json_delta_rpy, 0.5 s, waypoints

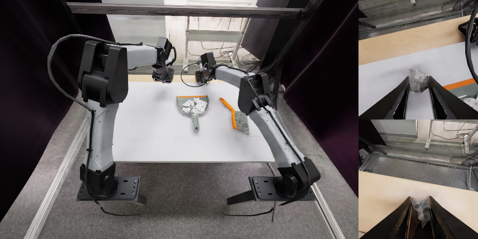R 659 -75 -8, 70 15 -69, 21 -98 -1, 35. L 527 133 74, 50 -9 -86, -21 -98 -2, 39. Camera -83 65 553, 58 -1 -81, 0 -100 1

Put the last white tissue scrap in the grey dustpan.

{"right": {"position": {"x": -5.7, "y": -1.9, "z": -15.7}, "rotation": {"roll": -0.6, "pitch": 2.0, "yaw": 0.0}, "grip": 0.27}, "left": {"position": {"x": -110.6, "y": -80.9, "z": 5.1}, "rotation": {"roll": -0.2, "pitch": 1.9, "yaw": -15.7}, "grip": 0.34}}
